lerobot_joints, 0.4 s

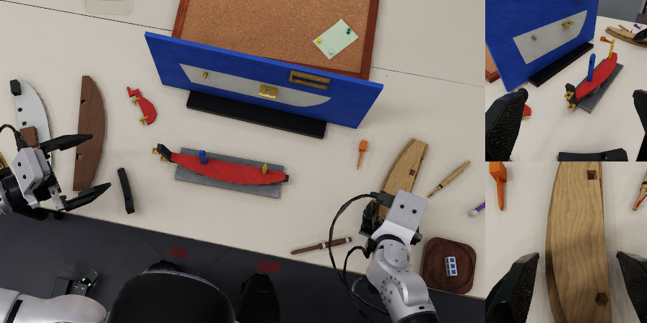R joints -9 -76 27 -15 92 15 -34, 288 -284 29, 70 -14 -70, -19 -98 0, 63. L joints -31 104 -82 -3 -93 -53 -51, 245 216 160, 59 -78 -20, -80 -60 0, 81. Camera 82 -54 940, 26 5 -96, 20 -98 0
{"right_j1.pos": -8.8, "right_j2.pos": -76.3, "right_j3.pos": 27.0, "right_j4.pos": -15.4, "right_j5.pos": 92.5, "right_j6.pos": 14.9, "right_j7.pos": -33.6, "right_grip.pos": 77, "left_j1.pos": -30.6, "left_j2.pos": 103.9, "left_j3.pos": -81.5, "left_j4.pos": -3.2, "left_j5.pos": -93.2, "left_j6.pos": -53.0, "left_j7.pos": -51.4, "left_grip.pos": 99}

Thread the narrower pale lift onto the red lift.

{"right_j1.pos": -9.6, "right_j2.pos": -75.6, "right_j3.pos": 27.6, "right_j4.pos": -14.2, "right_j5.pos": 91.9, "right_j6.pos": 15.4, "right_j7.pos": -33.3, "right_grip.pos": 77, "left_j1.pos": -30.6, "left_j2.pos": 103.9, "left_j3.pos": -81.5, "left_j4.pos": -3.2, "left_j5.pos": -93.2, "left_j6.pos": -53.0, "left_j7.pos": -51.4, "left_grip.pos": 100}
